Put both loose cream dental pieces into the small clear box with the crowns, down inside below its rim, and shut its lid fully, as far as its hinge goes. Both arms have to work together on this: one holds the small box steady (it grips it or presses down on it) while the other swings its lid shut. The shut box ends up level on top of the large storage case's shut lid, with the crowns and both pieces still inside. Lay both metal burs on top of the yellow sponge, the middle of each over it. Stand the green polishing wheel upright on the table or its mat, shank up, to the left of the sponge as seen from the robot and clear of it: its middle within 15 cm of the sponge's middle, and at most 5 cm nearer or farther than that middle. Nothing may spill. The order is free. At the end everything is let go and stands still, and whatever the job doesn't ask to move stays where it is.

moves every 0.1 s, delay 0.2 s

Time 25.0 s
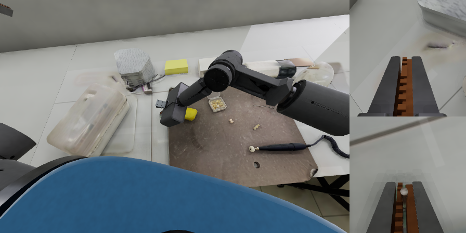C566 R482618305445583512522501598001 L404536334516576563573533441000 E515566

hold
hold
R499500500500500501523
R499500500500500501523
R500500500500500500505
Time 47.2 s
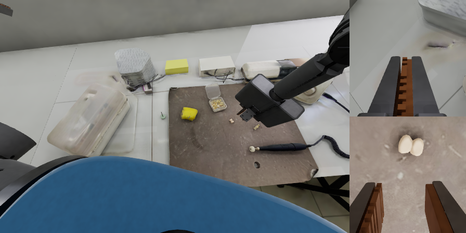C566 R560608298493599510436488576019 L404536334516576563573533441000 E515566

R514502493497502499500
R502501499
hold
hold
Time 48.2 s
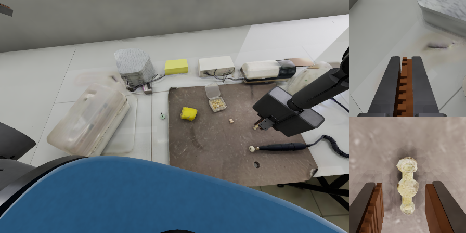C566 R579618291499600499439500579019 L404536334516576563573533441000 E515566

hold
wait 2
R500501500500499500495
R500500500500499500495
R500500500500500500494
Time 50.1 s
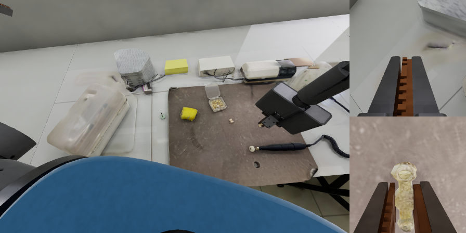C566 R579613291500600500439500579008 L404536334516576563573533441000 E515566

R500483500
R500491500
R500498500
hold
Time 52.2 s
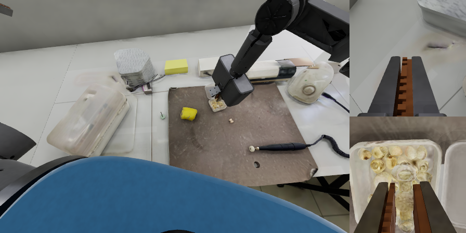C566 R541610317495600507469492595008 L404536334516576563573533441000 E515566

hold
R503509503
R510526507
R511529506
R505515502
R501503500
hold
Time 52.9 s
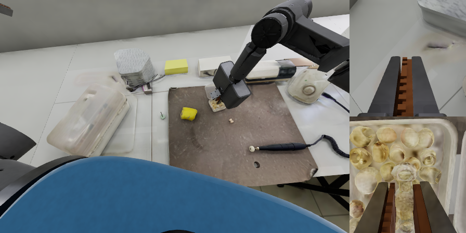C566 R544618320495600507470491595008 L404536334516576563573533441000 E515566

hold
hold
R500501500500500500514
R500500500500500500507
hold
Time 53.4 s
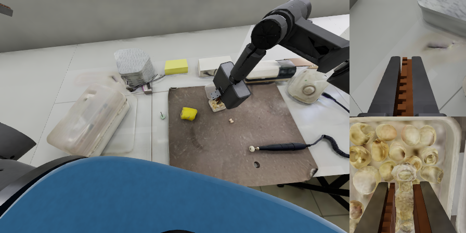C566 R544619320495600507470491595012 L404536334516576563573533441000 E515566

hold
hold
hold
hold
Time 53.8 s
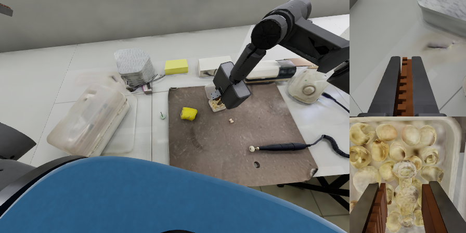C566 R544619320495600507470491595016 L404536334516576563573533441000 E515566

R500491500
R500481500
R500472500
R499465500
R499471500500500500506
R500478500500500500506
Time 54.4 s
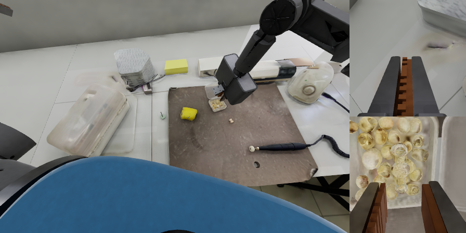C566 R545609320496600508470491595016 L404536334516576563573533441000 E515566

R500489500
R499498501
hold
hold
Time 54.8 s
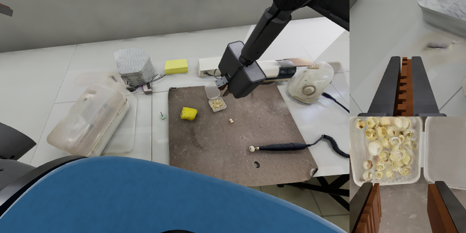C566 R544601320496600508470491595021 L404536334516576563573533441000 E515566

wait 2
R501500499
R501501498499502500500
R501502498499506500500
R502502497499509500500
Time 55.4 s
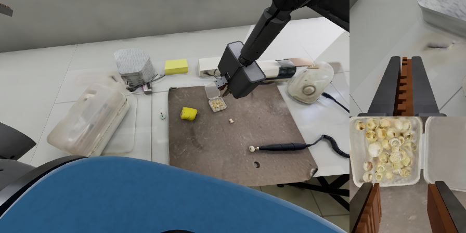C566 R544602320496600508471491595021 L404536334516576563573533441000 E515566

R503503495499511500500
R504504494499513501500
R505504493499515501500
R505505492498517500500
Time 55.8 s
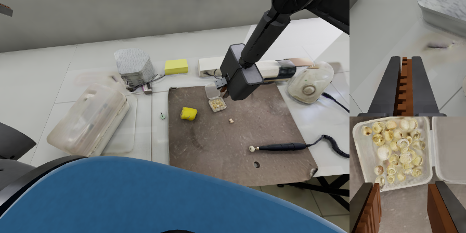C566 R545602318496600507483493598021 L404536334516576563573533441000 E515566

R505505492498518501500
R505505491499520501500
R506505490498521500500
R506506489498520500500
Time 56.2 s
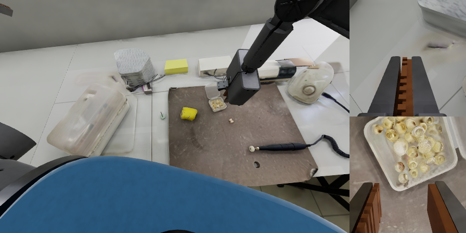C566 R547604315497600505509496599021 L404536334516576563573533441000 E515566

R506506489499521500500
R507505489499521500500
R507505489498520500500
R506506489498520500500
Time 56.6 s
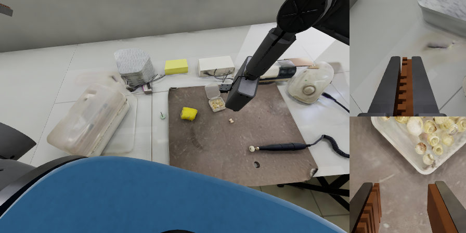C566 R549607309498600503545498589021 L404536334516576563573533441000 E515566

R506506489499520500500
R506505490499519500500
R505504490499517500500
R505504490499515500500
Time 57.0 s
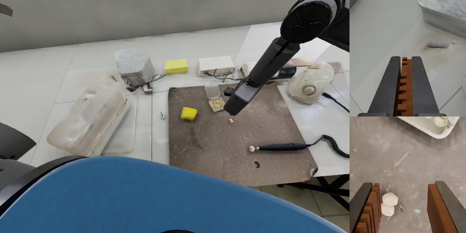C566 R552609305499600501571500570021 L404536334516576563573533441000 E515566

R505503492499514500500
R504503493499512500500
R503503494500509500500
R502502496500506500500
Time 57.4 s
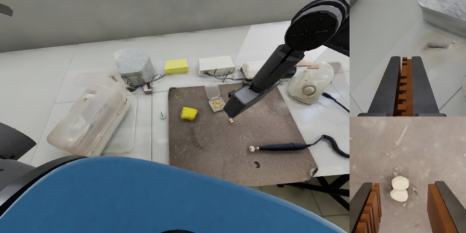C566 R554611301499600500586501552021 L404536334516576563573533441000 E515566

R501501498500504500500
hold
hold
hold
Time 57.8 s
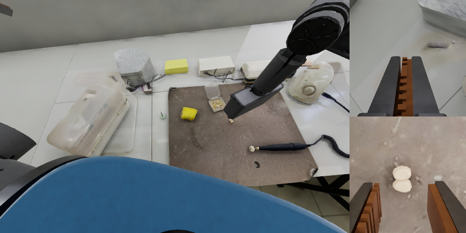C566 R555611299499600500590501544021 L404536334516576563573533441000 E515566

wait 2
R501510498499499500500
R503528494499497500500
R502531493500497500500
R501516496
R501503499
